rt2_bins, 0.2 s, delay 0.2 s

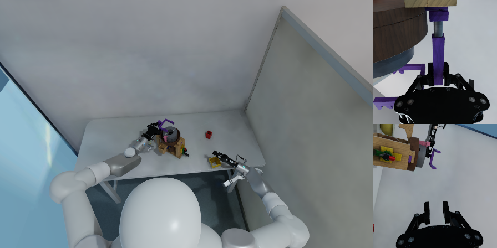R 507 -247 166, 49 85 20, -36 -1 93, 22. L 690 83 217, 84 -55 1, 55 84 0, 13. Camera -57 -51 1142, 63 -3 -78, -3 -100 1

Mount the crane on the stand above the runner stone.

0 128 128 128 128 128 128 178 128 128 124 128 128 128 255
